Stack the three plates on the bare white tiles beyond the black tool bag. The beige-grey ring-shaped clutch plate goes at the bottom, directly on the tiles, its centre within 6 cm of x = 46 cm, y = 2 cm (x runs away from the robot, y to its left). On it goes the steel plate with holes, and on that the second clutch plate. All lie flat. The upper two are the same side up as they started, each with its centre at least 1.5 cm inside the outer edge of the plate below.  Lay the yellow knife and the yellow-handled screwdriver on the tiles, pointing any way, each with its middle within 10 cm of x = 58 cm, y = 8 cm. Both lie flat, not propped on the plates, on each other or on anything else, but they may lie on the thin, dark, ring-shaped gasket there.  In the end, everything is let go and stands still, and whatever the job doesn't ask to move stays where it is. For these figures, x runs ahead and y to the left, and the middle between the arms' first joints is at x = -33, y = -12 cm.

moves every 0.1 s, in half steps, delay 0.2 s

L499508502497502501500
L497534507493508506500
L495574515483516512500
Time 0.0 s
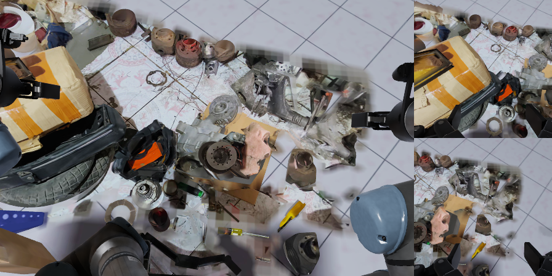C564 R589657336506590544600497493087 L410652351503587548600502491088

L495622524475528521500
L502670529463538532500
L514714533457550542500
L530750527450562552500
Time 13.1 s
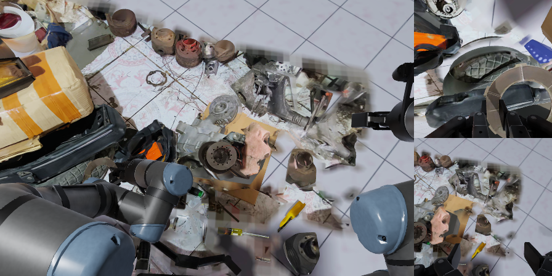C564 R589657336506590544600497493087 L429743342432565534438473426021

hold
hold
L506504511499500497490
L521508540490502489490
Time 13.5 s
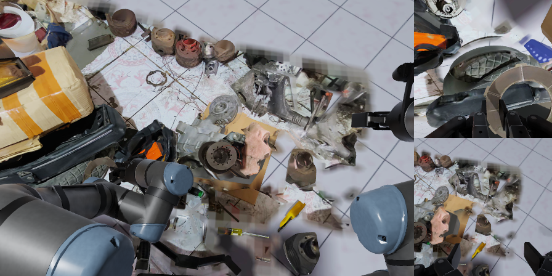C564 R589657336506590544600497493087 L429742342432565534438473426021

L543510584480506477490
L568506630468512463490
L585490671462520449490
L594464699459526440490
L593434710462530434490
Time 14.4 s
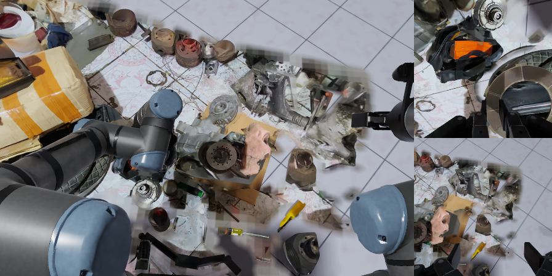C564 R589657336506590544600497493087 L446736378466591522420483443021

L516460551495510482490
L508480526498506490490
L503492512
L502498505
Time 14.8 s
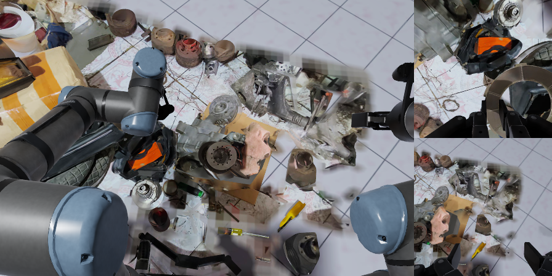C564 R589657336506590544600497493087 L450728389478595520414492449021

hold
hold
hold
hold
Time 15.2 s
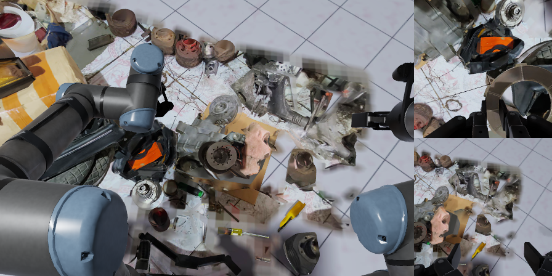C564 R589657336506590544600497493087 L450728389480596520414492450021

hold
L501504507500498500490
L509514533499494497490
L519532568498490495490
L533556610496486489490
L546588649493480486490
L558622681492476483490
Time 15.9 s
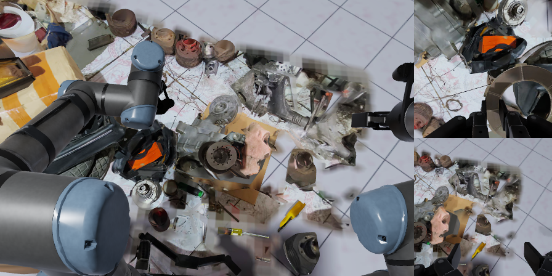C564 R589657336506590544600497493087 L451730394480596519415493447021

L566662702489470480490
L552636660491476485490
L556666662490474484490
L559696659490472484490
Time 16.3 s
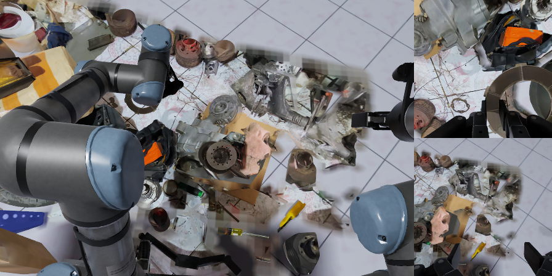C564 R589657336506590544600497493087 L459747419486598514421498438021

L547660623491476487490
L551694624491474485490
L552718616490472484490
L543678588492478488490
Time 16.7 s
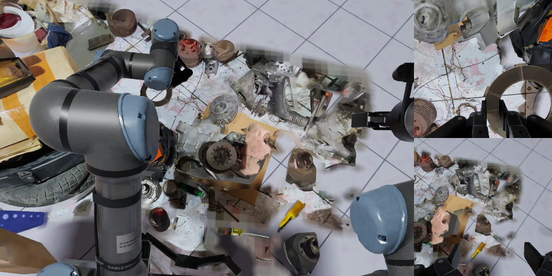C564 R589657336506590544600497493087 L464765434491599509427499431021

L544698582491476487490
L542704567490476489490
L540706558490476489490
L536692545490478489490
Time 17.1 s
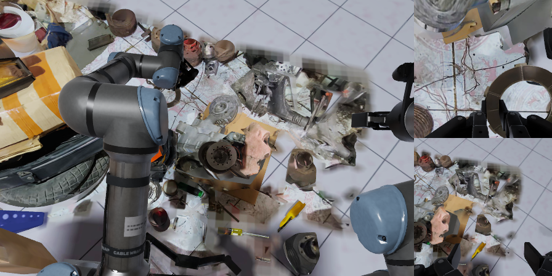C564 R589657336506590544600497493087 L469789445496600505435501424021

L528650530493482492490
L518602517494488495490
L512560508497494497490
L507530503
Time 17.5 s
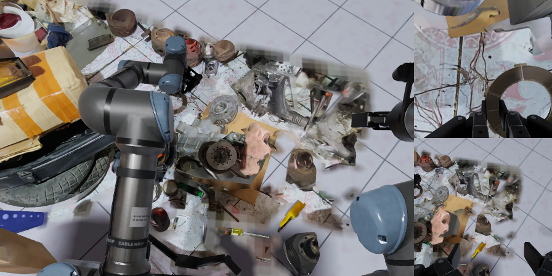C564 R589657336506590544600497493087 L473812451500600500442500419021

L504514500
L502506501
hold
hold
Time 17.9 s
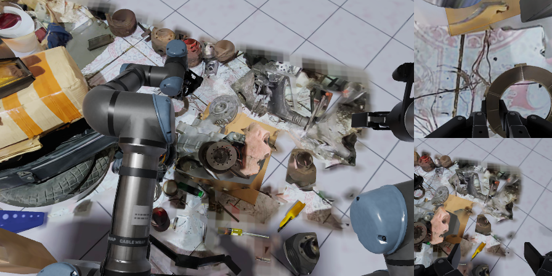C564 R589657336506590544600497493087 L474814451500600500443500418021

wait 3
L500508500
L500518500
L500520500
L501524498
L500524500
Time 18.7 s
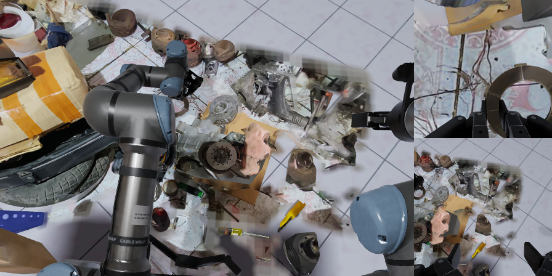C564 R589657336506590544600497493087 L474816451500600500443500418021

L500518500
L500518500
L500518500
L500514500
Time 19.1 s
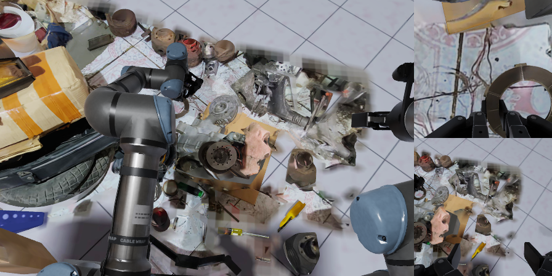C564 R589657336506590544600497493087 L474818451500600500443500418021

L500510500
L500506500500500500524
L501504498500500500524
L501502498499500502524
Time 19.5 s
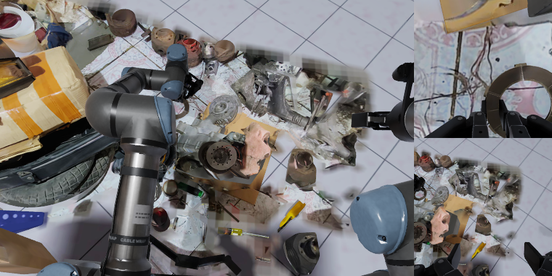C564 R589657336506590544600497493087 L474820451500600500443500418021

L501500498499500502524
L500500500499500502519
hold
hold
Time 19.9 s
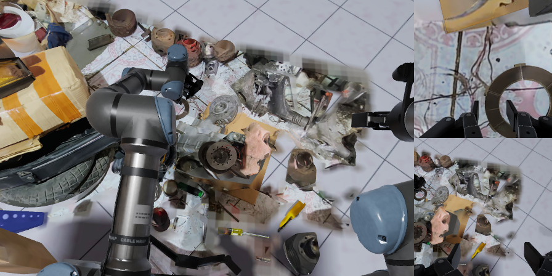C564 R589657336506590544600497493087 L474820451500600500443500418044

hold
hold
hold
hold
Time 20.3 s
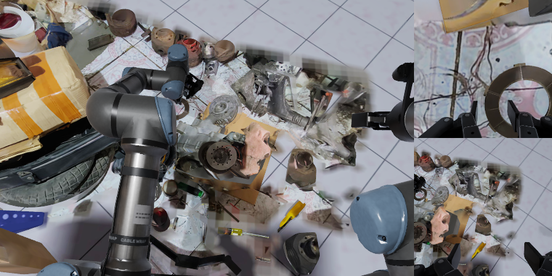C564 R589657336506590544600497493087 L474820451499600500443499418045

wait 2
L500490500
L500482500
L500474500
L500466500
L502462501
L502462501
L502470501
L500478500
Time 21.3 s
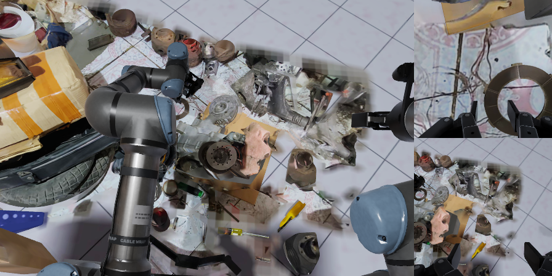C564 R589657336506590544600497493087 L474817451499600500443499418045

L500486500
L500490500
L500492500
L501494503
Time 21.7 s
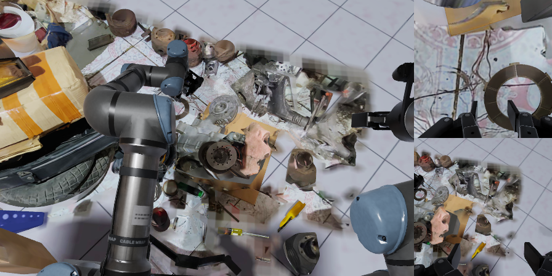C564 R589657336506590544600497493087 L474814451499600500443499418045

L501496503
L501496503
L499498502
hold
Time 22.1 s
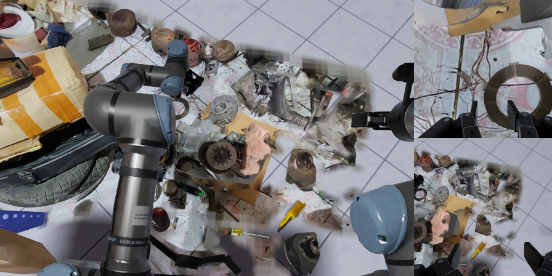C564 R589657336506590544600497493087 L474814451499600500443499418045

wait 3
L503494497501502498500
L509478489499508497500
L520452476499520497500
L533422458496532498500
L547390436496546498500
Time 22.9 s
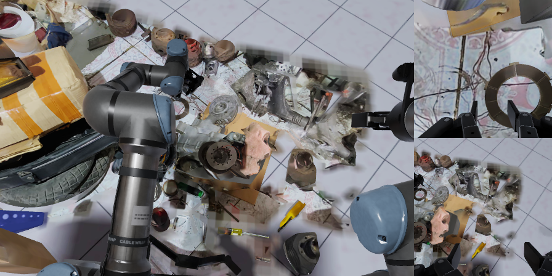C564 R589657336506590544600497493087 L475812451500600500441500419045

L560360413495560496500
L567336388494570495500
L572316362494580493500
L573306336494588493500
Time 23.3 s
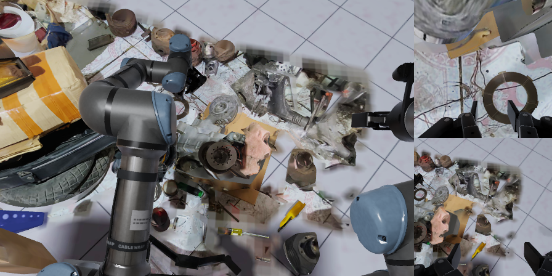C564 R589657336506590544600497493087 L480798443501600498426500433045

L555350365494570493500
L553348346494574493500
L550348327494580493500
L549340298495588491500
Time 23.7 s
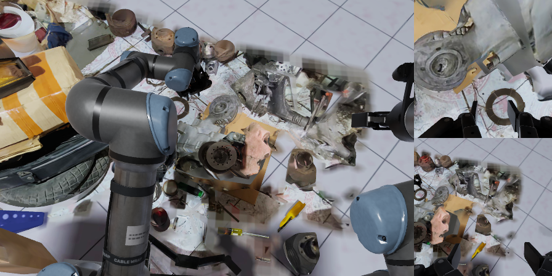C564 R589657336506590544600497493087 L489774424503600495407501464045

L536374334497572492500
L531378316495574491500
L526384305495576491500
L521384285496582489500
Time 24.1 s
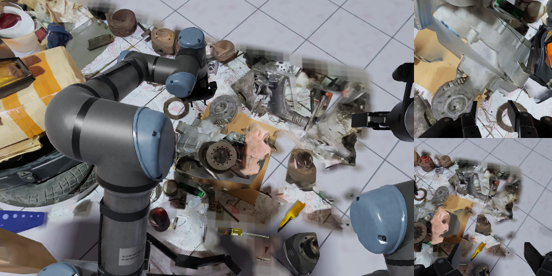C564 R589657336506590544600497493087 L494758405505600493400504492045

L516390274496584489500
L510404276496582489500
L504422290496574489500
L499440315498566490500
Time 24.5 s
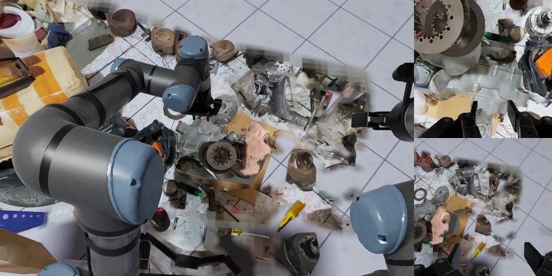C564 R589657336506590544600497493087 L496744380506599490404508525045

L496456346497552492500
L495472386498538495500
L497484426497524497500
L498492455499514497500
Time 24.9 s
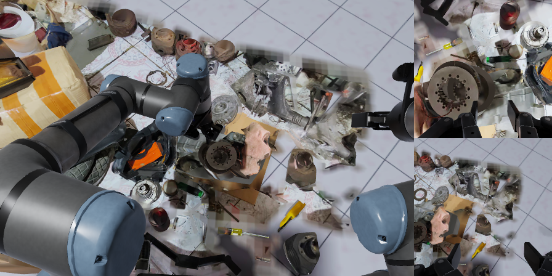C564 R589657336506590544600497493087 L496736358507599487415513550045

L498498475498508499500
L500500487
L499502493
L500502496
